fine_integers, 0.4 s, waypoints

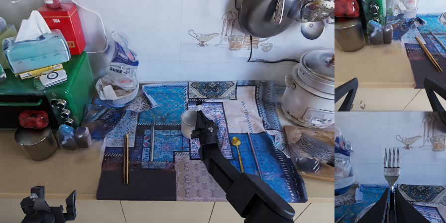R 709 -145 147, 92 20 33, 21 -98 0, 10. L 369 322 126, 94 -1 -35, 0 -100 2, 99. Camera -2 -21 872, 70 1 -71, 1 -100 1
70900,-14505,14716,-17204,-1777,-24126,993,36873,32210,12566,25725,199,17758,9944

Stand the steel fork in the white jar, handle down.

70422,-14113,13214,-17460,-1705,-23897,3539,36876,32210,12564,25733,211,17747,9932
